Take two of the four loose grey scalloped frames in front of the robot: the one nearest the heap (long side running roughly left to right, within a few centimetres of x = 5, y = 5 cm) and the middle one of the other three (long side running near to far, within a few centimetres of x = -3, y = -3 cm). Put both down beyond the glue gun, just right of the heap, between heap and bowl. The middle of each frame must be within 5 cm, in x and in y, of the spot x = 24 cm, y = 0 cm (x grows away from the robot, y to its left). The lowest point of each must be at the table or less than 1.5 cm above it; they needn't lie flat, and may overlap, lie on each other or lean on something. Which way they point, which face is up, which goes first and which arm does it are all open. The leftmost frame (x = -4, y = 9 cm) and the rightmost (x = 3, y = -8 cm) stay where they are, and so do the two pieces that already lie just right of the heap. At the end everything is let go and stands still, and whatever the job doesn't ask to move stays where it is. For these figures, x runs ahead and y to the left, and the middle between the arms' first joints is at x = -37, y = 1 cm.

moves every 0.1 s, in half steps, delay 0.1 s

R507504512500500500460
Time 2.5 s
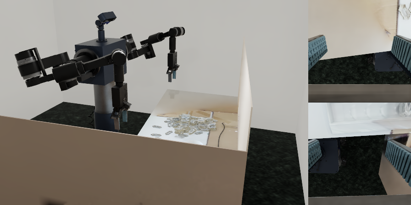C520 R458661596501600499470499404087 L531661795500600499463499407086

R510508526500500500460 L504498499
R522518554501498502468 L504498499
R533526578503496501488
R542534597503494501505
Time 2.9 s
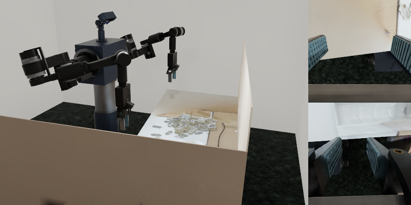C520 R464665606501600499470500404039 L531661795500600499463499407086

R548540608501494502500
R548542613501492502500
R548540613501492502500
R549542612501492502500
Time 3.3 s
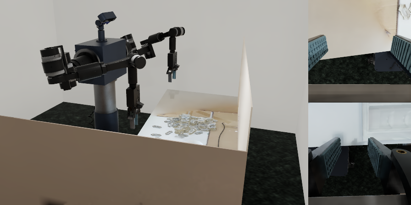C520 R473672626501600500473500404040 L531661795500600499463499407086

R549544612500492500500
R548544613500492500500
R548546613501492502500
R547548611501492502500
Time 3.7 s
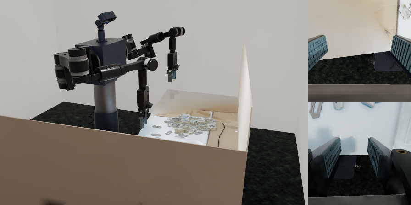C520 R485682650501600500477500403040 L531661795500600499463499407086

R544552609501494502500
R543556606
R542560602501496502500
R529556579
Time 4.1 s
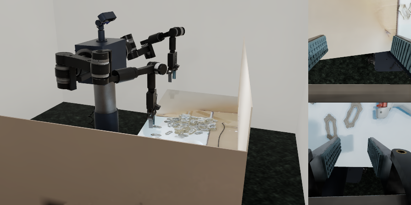C520 R496694673501600500480500402040 L531661795500600499463499407086

R518552555
R509538531
R501524515
R499510504
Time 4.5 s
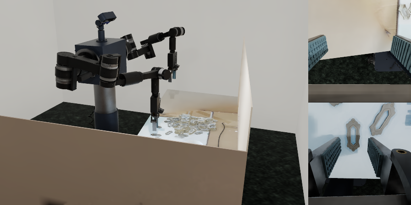C520 R500703683501600500481501402040 L531661795500600499463499407086

hold
hold
hold
R498512501
R497526503498500501500
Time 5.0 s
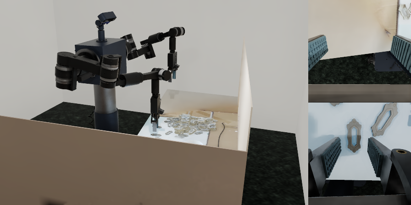C520 R500705684501600500481501402040 L531661795500600499463499407086

R497536503
R499542503
R498530501
R496516501
